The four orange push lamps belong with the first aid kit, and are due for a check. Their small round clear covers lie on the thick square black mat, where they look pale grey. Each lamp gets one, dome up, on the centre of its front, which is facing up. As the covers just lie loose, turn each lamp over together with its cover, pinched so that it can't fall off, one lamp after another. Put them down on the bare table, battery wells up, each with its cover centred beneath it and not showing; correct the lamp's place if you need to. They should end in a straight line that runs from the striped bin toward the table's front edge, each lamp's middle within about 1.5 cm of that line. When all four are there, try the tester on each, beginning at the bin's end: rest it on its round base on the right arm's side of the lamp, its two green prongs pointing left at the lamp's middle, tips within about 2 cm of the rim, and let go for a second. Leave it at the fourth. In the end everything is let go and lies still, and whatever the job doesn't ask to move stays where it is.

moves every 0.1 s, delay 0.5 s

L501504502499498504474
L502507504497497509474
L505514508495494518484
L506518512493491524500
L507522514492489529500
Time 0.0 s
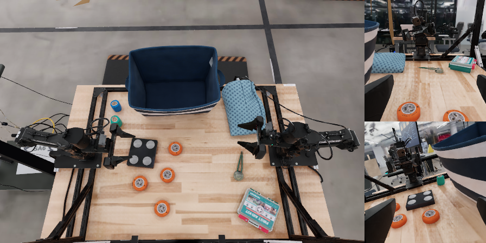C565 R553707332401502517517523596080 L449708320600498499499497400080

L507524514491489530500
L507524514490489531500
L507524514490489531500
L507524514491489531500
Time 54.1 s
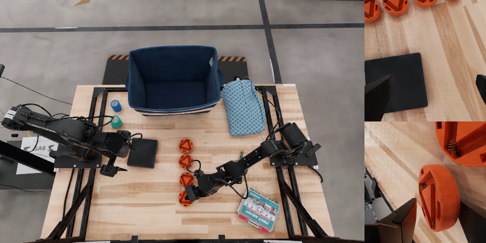C565 R504752276437571469565570528045 L445715308550586488475502403079

R512459506489500524500
R506475502493500515500
R502491500498500505500
hold
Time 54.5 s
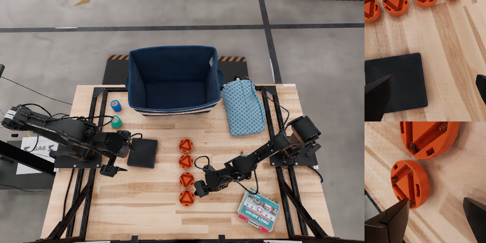C565 R516748281439573470567568529053 L445715308550586488475502403079

hold
hold
hold
hold
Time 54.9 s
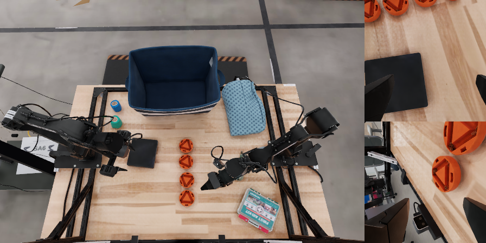C565 R520735283424553463549585521053 L445715308550586488475502403079

R503497501500501498500
R506493504501503496500
R517495510503508487493
R526497515505513481493
R535503519508518475495
R540508521509520472500
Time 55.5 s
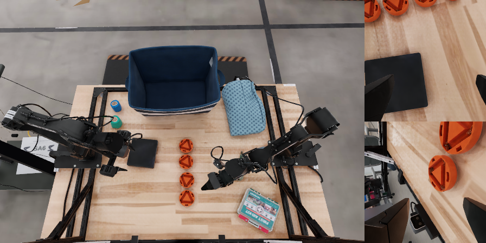C565 R520735283424554463550584522053 L445715308550586488475502403079

R542509523508521470500
R542509524508521470500
R541508523509520471500
R542508523509520470500
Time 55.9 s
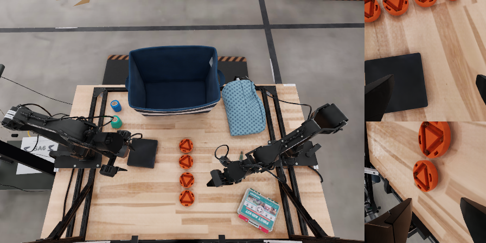C565 R528734287433570476568571518047 L445715308550586488475502403079

R539508520508519472500
R537507518507518475500
R526505512504512483500
R516503508503507489500
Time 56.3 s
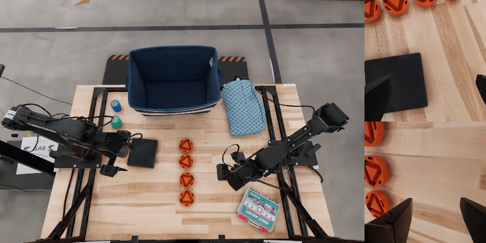C565 R545737296463593502593537501047 L445715308550586488475502403079

R506502503501503495500
R502501501
hold
hold
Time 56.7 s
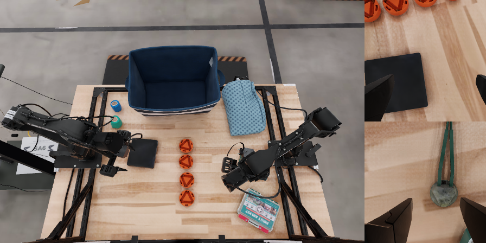C565 R560739303501599517598503479047 L445715308550586488475502403079

hold
hold
R501505501
R501511503
